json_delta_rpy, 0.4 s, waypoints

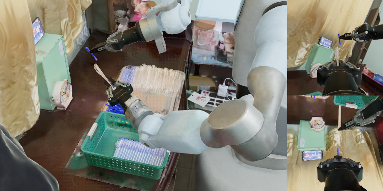R 568 155 334, 89 22 -39, -20 97 10, 3. L 522 168 240, 73 -68 4, -65 -66 38, 9. Camera 183 1083 954, 17 -76 -63, -98 -22 0

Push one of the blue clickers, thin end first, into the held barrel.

{"right": {"position": {"x": 5.7, "y": 8.8, "z": -1.6}, "rotation": {"roll": 0.0, "pitch": -0.2, "yaw": 0.3}, "grip": 0.00}, "left": {"position": {"x": -0.2, "y": -0.2, "z": 0.0}, "rotation": {"roll": -0.1, "pitch": 0.0, "yaw": 0.0}, "grip": 0.00}}
